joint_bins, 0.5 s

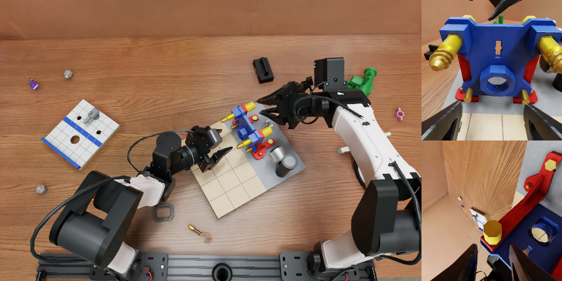R joints 2 98 73 -36 -47 64, 391 -105 180, 29 74 -61, -62 -34 -70, 32. L joints -23 99 26 54 34 11, 319 -1 116, 48 -84 -26, -87 -50 -1, 56. Camera 25 33 888, 36 0 -93, 0 -100 0

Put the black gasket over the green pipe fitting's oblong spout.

128 128 128 128 128 128 89 129 129 128 130 130 127 156
